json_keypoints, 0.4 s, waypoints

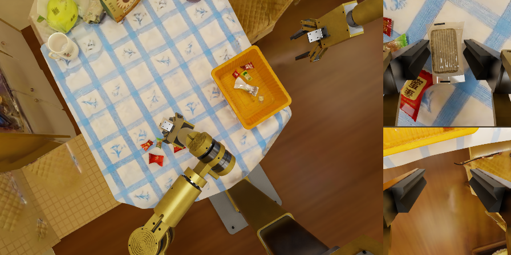R 560 -361 171, 15 7 -99, 96 -23 13, 59. L 563 165 33, 30 18 -94, 53 -85 1, 47. Camera 475 109 908, 4 -2 -100, -51 -86 0
{"right": {"points": [542.0, -369.6, 289.0, 522.3, -351.8, 165.4, 598.6, -369.8, 176.0]}, "left": {"points": [527.0, 143.7, 145.3, 580.5, 136.7, 33.0, 545.1, 193.3, 32.5]}}

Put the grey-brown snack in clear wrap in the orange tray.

{"right": {"points": [541.9, -369.7, 288.9, 521.8, -351.8, 165.4, 598.9, -370.0, 176.0]}, "left": {"points": [504.0, 65.6, 237.3, 561.2, 55.8, 131.7, 558.0, 76.6, 130.2]}}
